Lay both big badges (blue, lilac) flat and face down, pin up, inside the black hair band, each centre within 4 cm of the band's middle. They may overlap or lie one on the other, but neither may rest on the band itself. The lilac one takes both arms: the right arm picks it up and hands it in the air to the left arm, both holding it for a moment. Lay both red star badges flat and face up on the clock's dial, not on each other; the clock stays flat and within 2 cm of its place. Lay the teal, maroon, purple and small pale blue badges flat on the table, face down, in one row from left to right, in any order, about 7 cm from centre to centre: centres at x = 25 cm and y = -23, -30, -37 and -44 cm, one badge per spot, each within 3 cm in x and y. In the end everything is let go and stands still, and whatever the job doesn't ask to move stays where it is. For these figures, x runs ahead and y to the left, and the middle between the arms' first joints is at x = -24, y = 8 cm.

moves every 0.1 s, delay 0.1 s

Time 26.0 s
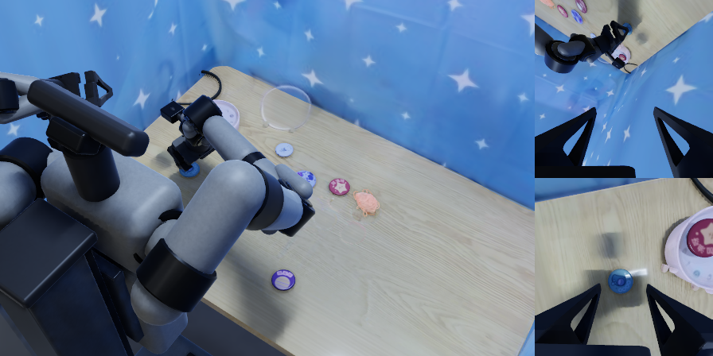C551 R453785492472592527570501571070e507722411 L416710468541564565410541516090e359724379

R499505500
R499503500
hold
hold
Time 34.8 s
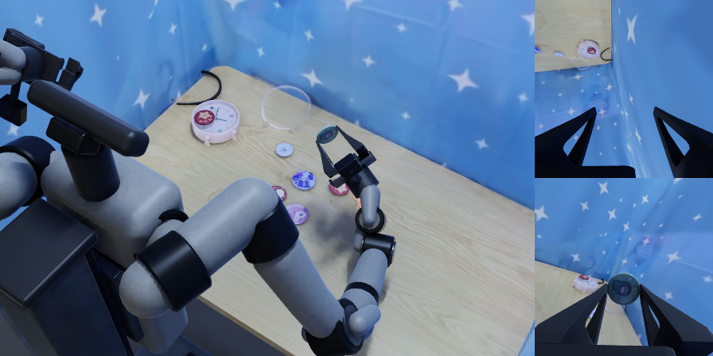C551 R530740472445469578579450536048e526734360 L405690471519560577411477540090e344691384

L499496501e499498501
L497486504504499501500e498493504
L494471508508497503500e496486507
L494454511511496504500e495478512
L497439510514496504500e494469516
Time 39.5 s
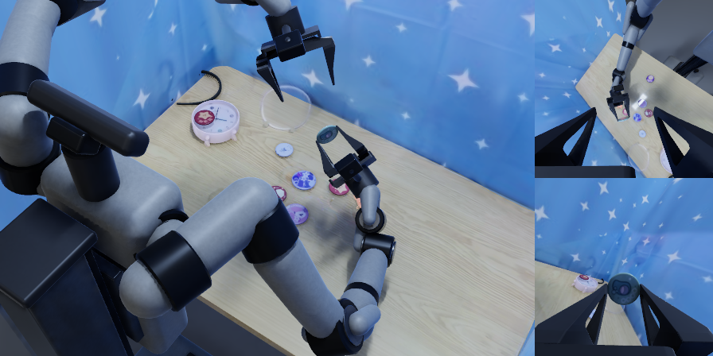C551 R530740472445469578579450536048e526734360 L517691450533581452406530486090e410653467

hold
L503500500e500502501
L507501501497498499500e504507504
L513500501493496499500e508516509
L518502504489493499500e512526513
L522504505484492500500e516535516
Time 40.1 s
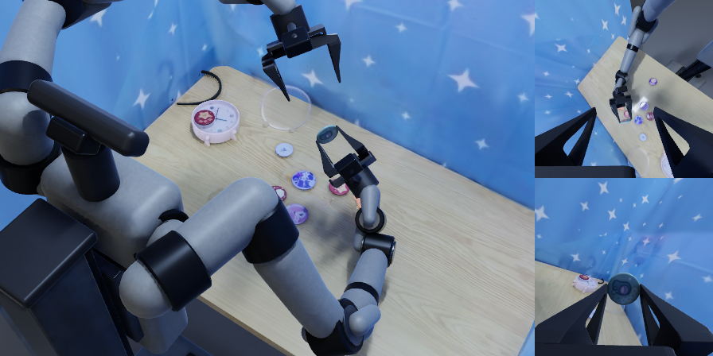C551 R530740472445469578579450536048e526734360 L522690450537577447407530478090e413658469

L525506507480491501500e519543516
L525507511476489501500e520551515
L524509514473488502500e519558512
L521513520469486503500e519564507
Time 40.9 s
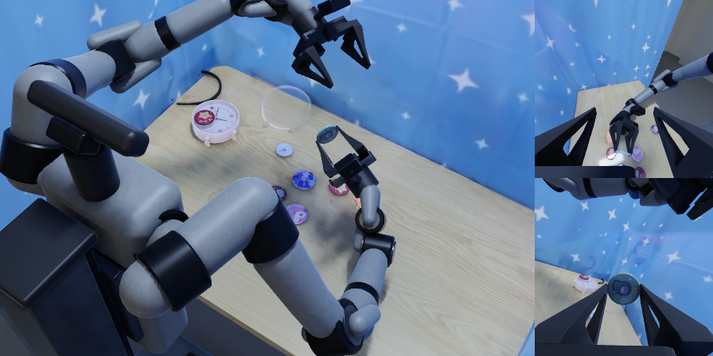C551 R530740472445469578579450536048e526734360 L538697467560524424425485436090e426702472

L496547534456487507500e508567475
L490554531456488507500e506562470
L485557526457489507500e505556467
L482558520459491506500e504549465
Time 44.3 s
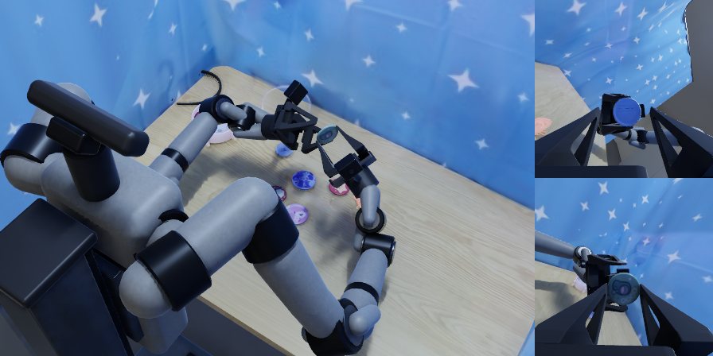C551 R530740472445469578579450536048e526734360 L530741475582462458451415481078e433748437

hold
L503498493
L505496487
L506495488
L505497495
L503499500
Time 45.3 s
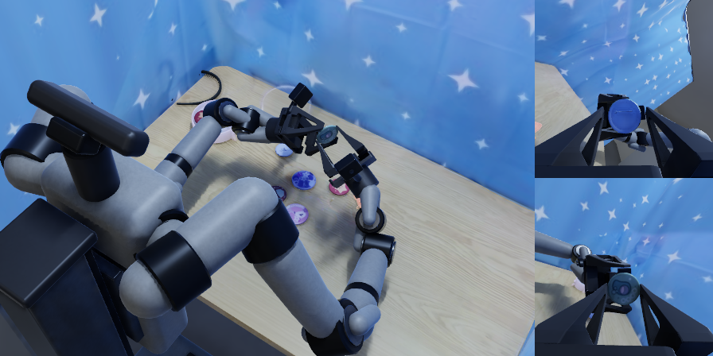C551 R530740472445469578579450536048e526734360 L532739470582461457450415482048e434749435

L500501501500500500460
L500501501500499500460
L500501501500499500460
R500500500500500500520
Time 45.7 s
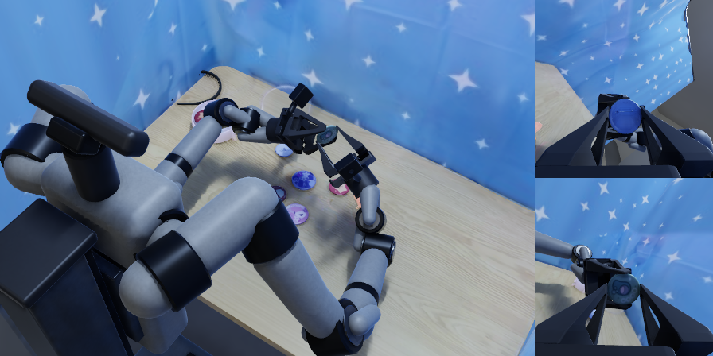C551 R530740472445469578579450536048e526734360 L532739470582461457450415482048e434749435

R500500500500500500520
R500500500500500500518
hold
hold
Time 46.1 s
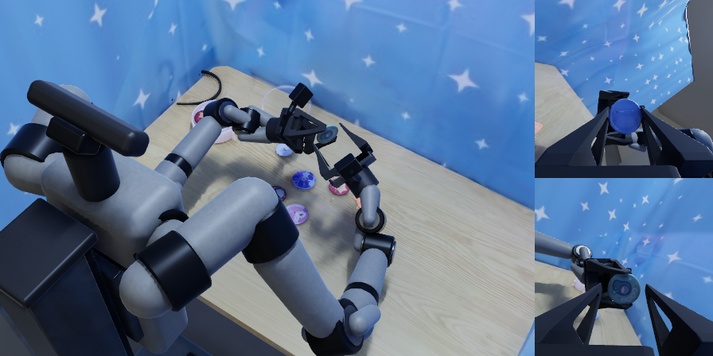C551 R530740472445469578579450536066e526734360 L532739471582461458450415481048e434749435

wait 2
R503500494 L497500506
R505500489 L495500511
R515502481498501500500 L497502511504500502490
R523501477495502500500 L499503509508499505490
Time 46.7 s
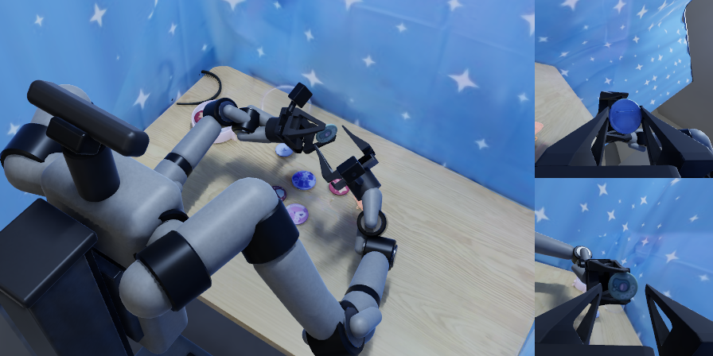C551 R532740468446469578580452536066e527732357 L532739473582462458451415481048e434748436

R531501478493504500500 L504505503511499506490
R533502481492505500500 L507507499512499507490
R534503484491505501500 L509507496513499507490
R523502489493503500500 L506504498509499505490
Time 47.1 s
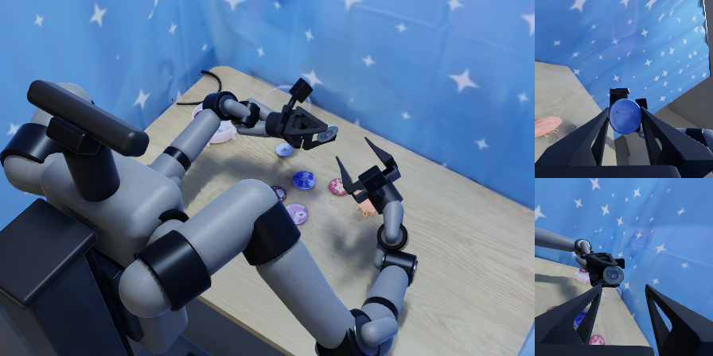C551 R545740461452476585583456535066e531726351 L534742473586475455458415468048e433747438

R523501489493504500500 L507506497509499505490
R528501488491505501500 L510510493511499507490
R537502486489507502500 L513510490513499507490
R527500490492505501500 L509506495509499504490
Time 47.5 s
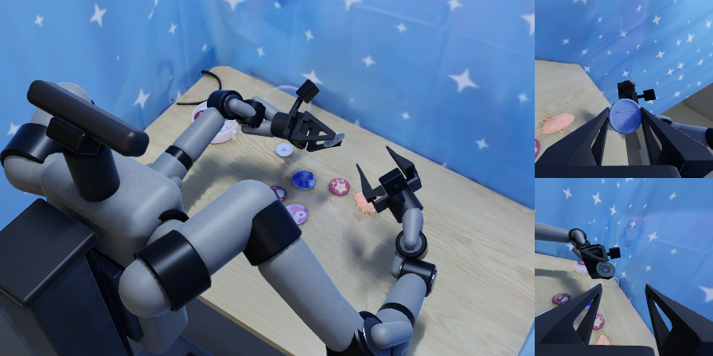C551 R556741456458486590586462534066e533720346 L538745470588487454465417457048e433747438

R525500491493505501500 L509509495509499505490e498498504
R530500491491506501500 L512512492511499507490e499498503
R538499488489508501500 L515512488512500507490
R528497492493505500500 L510507494509499504490
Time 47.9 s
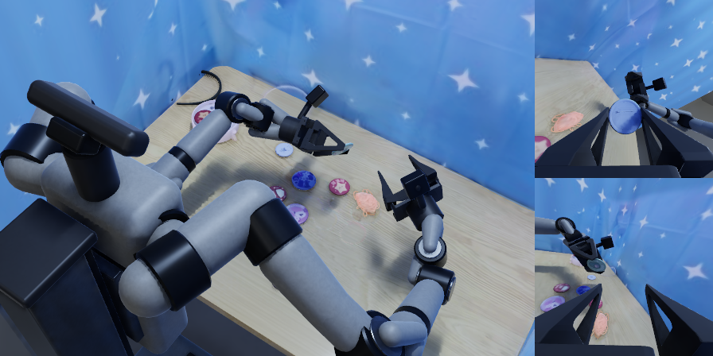C551 R566743452465496594589469532066e536713344 L542750467589500454472420446048e433747438

R528496493493505500500 L510507495509499504490
R533499491491506501500 L513509492511499506490
R538499488489507501500 L516510488512499507490
R527497492493504500500 L512504493509499504490
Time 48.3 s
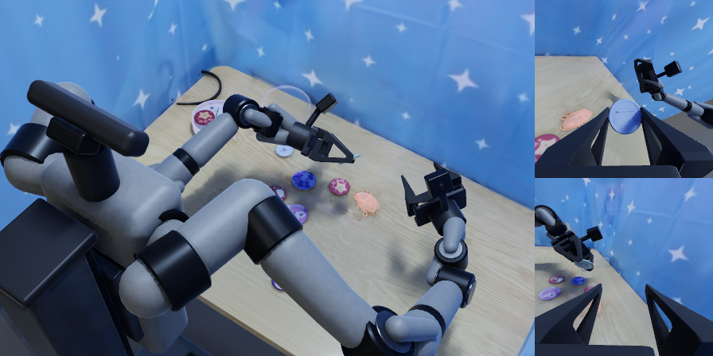C551 R578744448474506596593474527066e538707343 L547755463589513456479426436048e434747437

R526495493494503499500 L511505494509499504490
R532499491493504500500 L513509493511499505490
R538498490492506501500 L516509488512500506490
R526494495495504500500 L512505493508500504490
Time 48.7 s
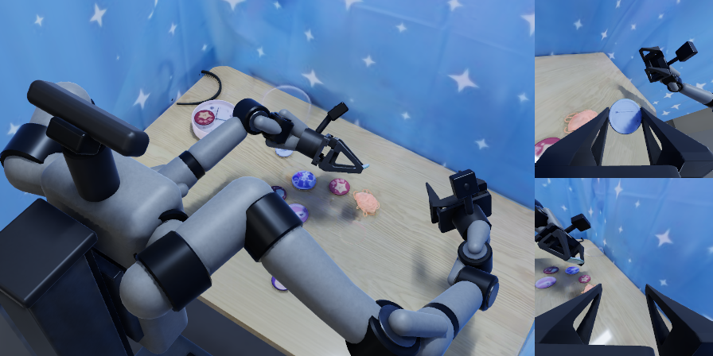C551 R591745444480517596595478524066e539705344 L552758460588525460485434426048e436746437

R523495496497502500500 L514509492511499506490
R529498493496502501500 L519517488516497509490
R522498495497502500500 L524518480518499510490
R506496501 L524516483518498509490
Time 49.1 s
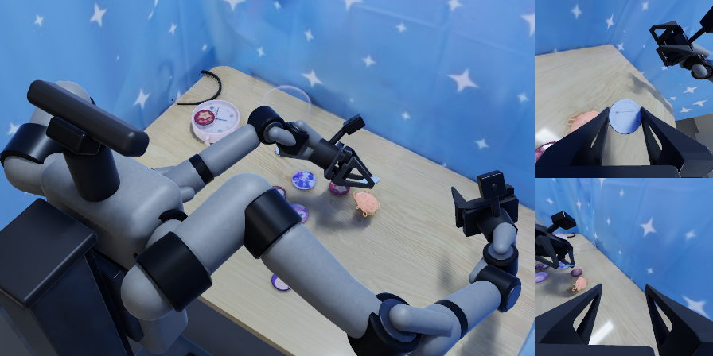C551 R601744441484521596596480520066e539705346 L558765454585542468493447415048e440744436

R498497503 L522519487519498510490
R498498502 L523519485519498509490
R498498502 L522520486519498509490
R499498502 L520518487517498509490
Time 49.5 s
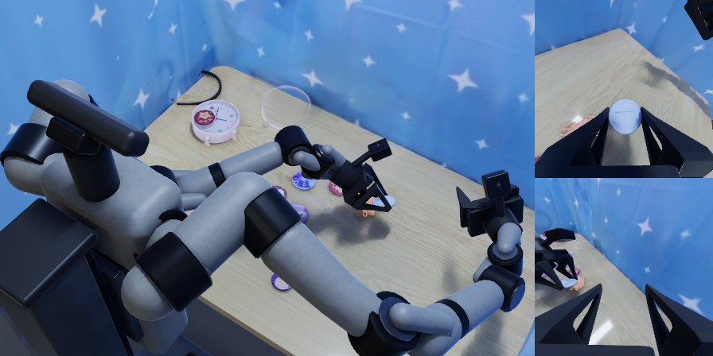C551 R601744442484521596596480520066e539705346 L566775448578560484502471404048e448740433

L513510492511499506490
L511507495510499504490
L510510498512499505490
L509512492511500506490
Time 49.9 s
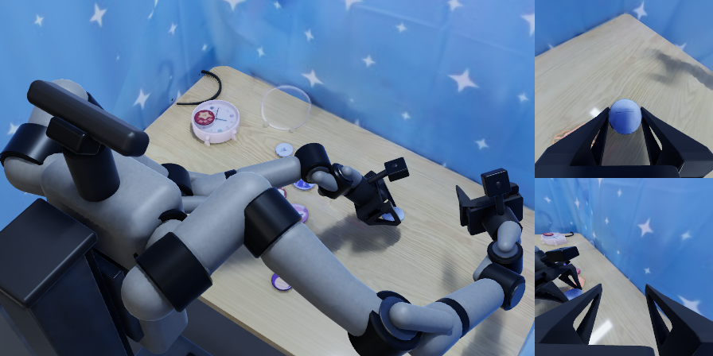C551 R601743442484521596596479521066e540705347 L570782445572569495506486401048e454736431

L507504496508500503490
L506501499506500502490
L504504501506500502490
L503505500505500502490
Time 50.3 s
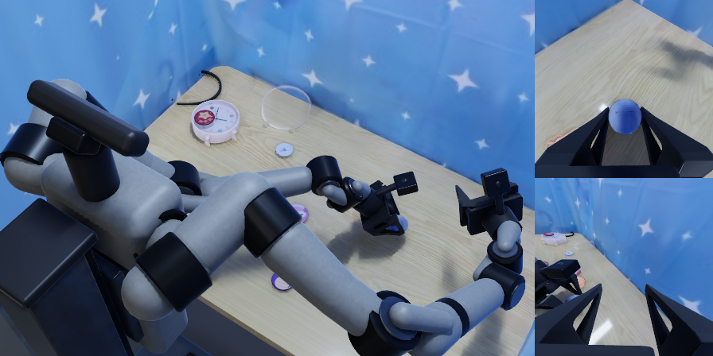C551 R601743442483521596595479521066e540705347 L572785443569572501507494400048e458732430

L503504501505499502490e506490505
L503502501504499501490e506489506
L503498501503501500490
L502500501
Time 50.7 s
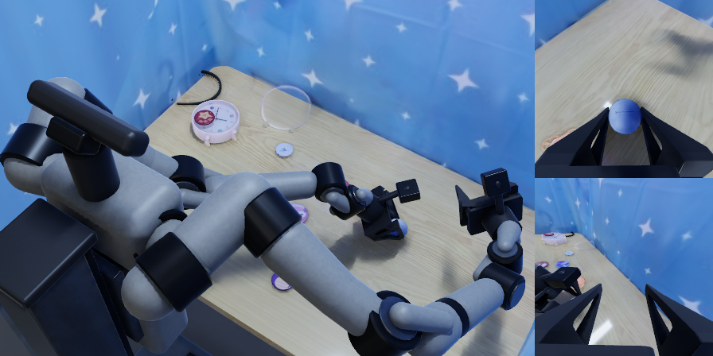C551 R601743442483521596595479521066e540705347 L573787444568573505508499400048e460730431

L501503501
L500505500
L501501501
L501499502
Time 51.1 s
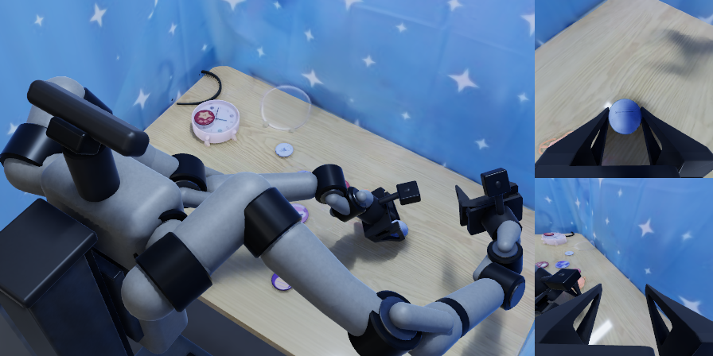C551 R601743442483521596595479521066e540705347 L573788443568573504507499400048e460729431

L501498502
L501499502
L501499502
L501499502
L500499503
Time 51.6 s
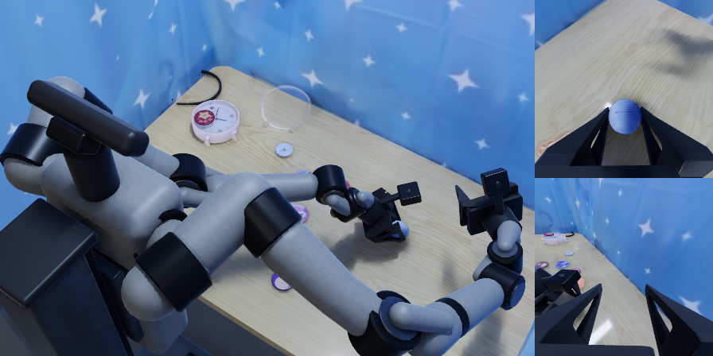C551 R601743442483521596595479521066e540705347 L573788443568573504507500400048e460729431

L500499502
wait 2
L501505501
L502509501
L502510499
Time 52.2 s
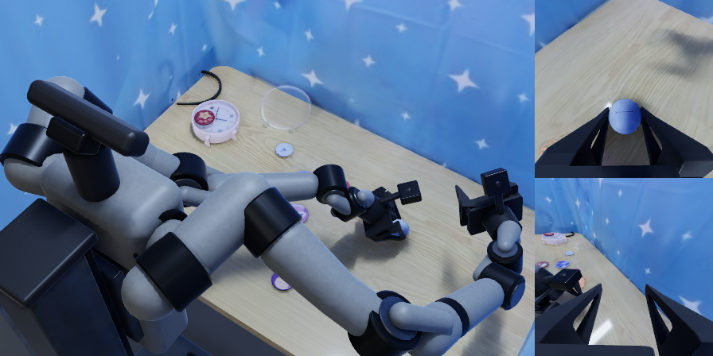C551 R601743442483521596595479521066e540705347 L573790444568573505508500400048e461728431

L503506497
L503503498
L502502498
L501502498
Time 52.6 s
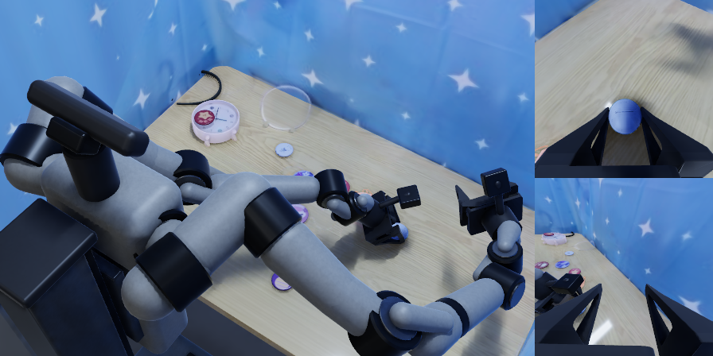C551 R601743442483521596595479521066e540705347 L574793444568573505508500400048e463726431

L501502498
L501500498e503494502
Le502495502
L500501499500500500514
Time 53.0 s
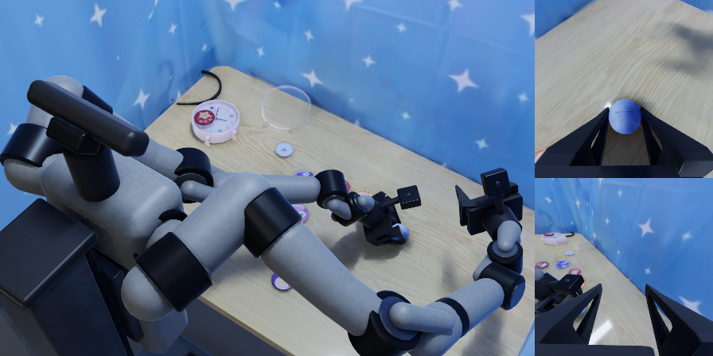C551 R601743442483521596595479521066e540705347 L574792444568573505507499400048e463725432

L500501498501500500511
L499502499500500501510
L499502498
hold
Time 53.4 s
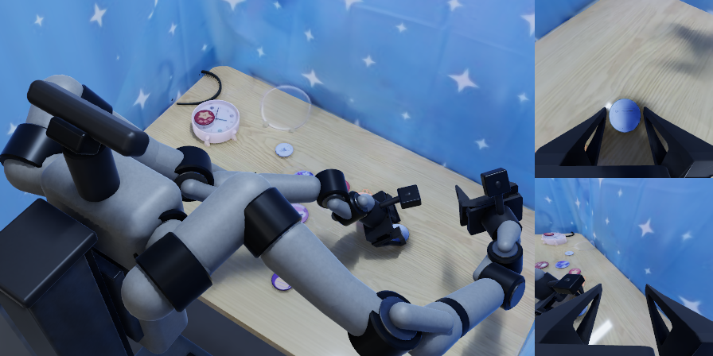C551 R601743442483521596595479521066e540705347 L574793444568573505507500400058e463725432

hold
hold
L500493500
L500486500
L497480498
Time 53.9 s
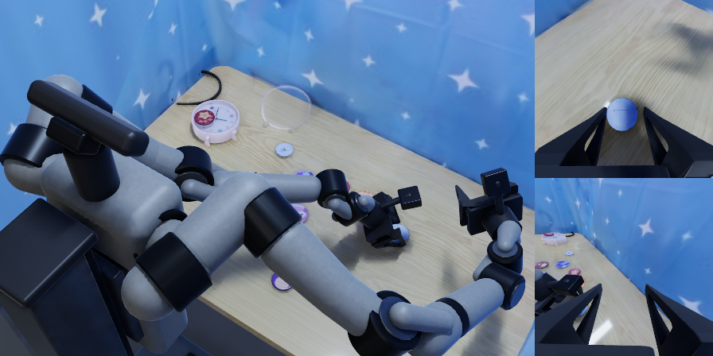C551 R601743442483521596595479521066e540705347 L574790442568574504507499400058e462726432

L491482498501498499500
L478492491501498499513
L467502483500498500513
L462509480499498501508
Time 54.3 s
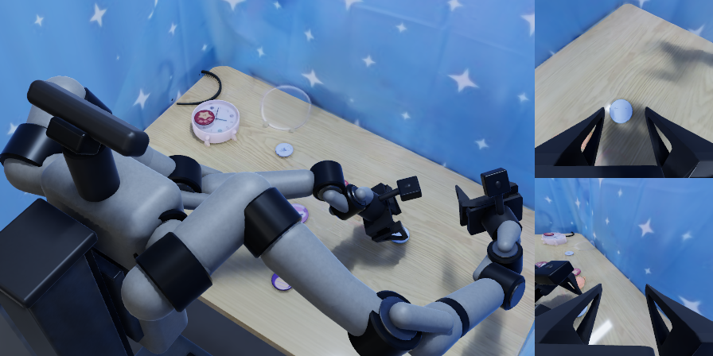C551 R601743442483521596595479521066e540705347 L569781439570571507509501400070e455734431

L462510482499499502500
L464507481500501502500
L465505481500503502500e469524487
L463506482500503502500e469522486
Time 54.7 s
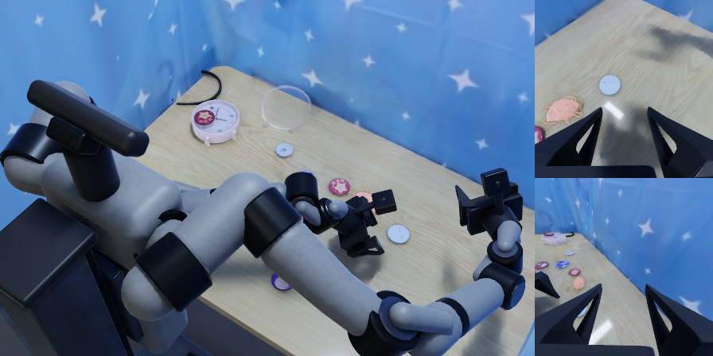C551 R601743442483521596595479521066e540705347 L556783432569572506508501400070e442744429

L462507481499503503500
L462507480499504503500
L463504484499503502500
L463502484500503502500e469513490
